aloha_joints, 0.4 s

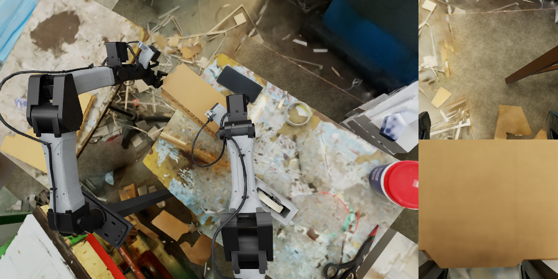R joints 35 169 138 -48 -11 -42, 447 78 19, 5 26 -96, 98 -22 -1, 55. L joints 28 161 102 -2 34 31, 526 440 -7, 60 -32 -73, -28 -94 19, 91. Camera 361 -26 807, 2 19 -98, 51 -85 -15
[0.486, 2.818, 1.776, -0.040, 0.599, 0.546, 0.93, 0.608, 2.953, 2.411, -0.833, -0.187, -0.727, 0.56]

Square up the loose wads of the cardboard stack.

[0.497, 2.856, 1.879, -0.126, 0.648, 0.600, 0.93, 0.608, 2.951, 2.398, -0.809, -0.198, -0.735, 0.57]
